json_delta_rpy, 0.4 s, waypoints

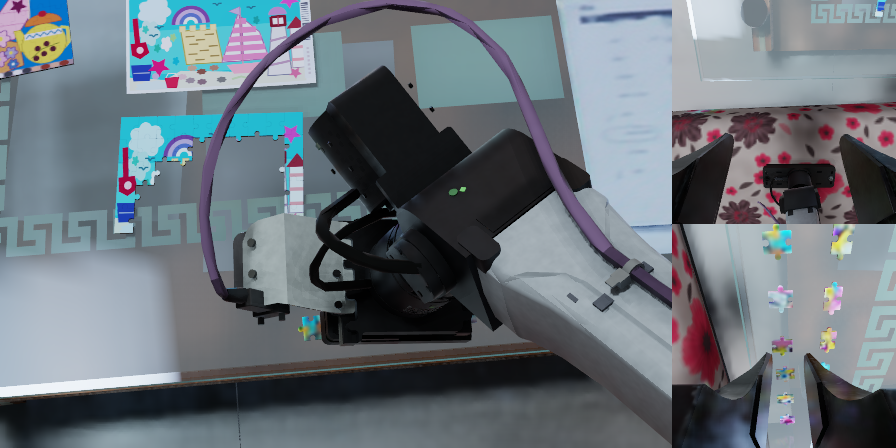R 316 -75 35, 4 28 -96, 100 -1 3, 26. L 277 340 294, 50 -1 -87, -1 -100 1, 87. Camera 155 -28 704, 32 1 -95, -7 -100 -3

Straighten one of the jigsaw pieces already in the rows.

{"right": {"position": {"x": -3.6, "y": -2.5, "z": -21.1}, "rotation": {"roll": -1.7, "pitch": 2.6, "yaw": 0.1}, "grip": 0.29}, "left": {"position": {"x": -0.1, "y": -0.1, "z": 0.1}}}
